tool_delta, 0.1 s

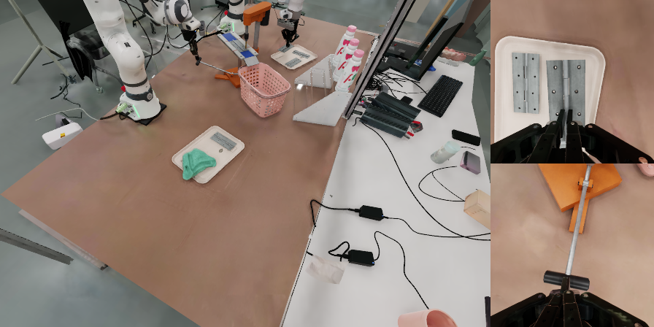R -250 741 1302, 21 98 -3, 9 -5 -100, 0. L 340 772 1581, 0 100 0, -76 0 65, 7. Camera 858, 4 81 58, 100 -5 0

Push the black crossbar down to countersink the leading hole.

R495498516500500500499 L500502471500500500493
